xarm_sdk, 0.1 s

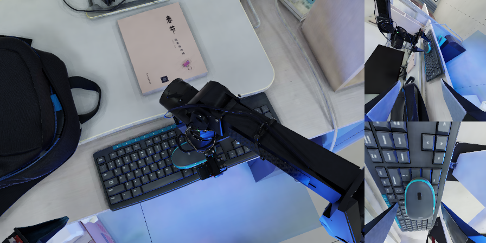R 401 -60 53, -3 10 -99, -100 -4 3, 86. L 311 224 147, 40 -87 -29, -54 3 -84, 85. Camera 234 35 795, 31 -12 -94, -36 -93 0
right.set_servo_cartesian([400.8, -59.6, 53.0, 178.5, 5.7, -87.9])
right.set_gripper_position(836)
left.set_servo_cartesian([310.7, 223.7, 146.6, -109.0, -27.0, -146.4])
left.set_gripper_position(824)

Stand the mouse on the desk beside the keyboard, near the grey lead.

right.set_servo_cartesian([401.8, -58.5, 44.3, 179.3, 5.6, -88.2])
right.set_gripper_position(845)
left.set_servo_cartesian([310.6, 223.7, 146.7, -109.0, -27.0, -146.3])
left.set_gripper_position(826)
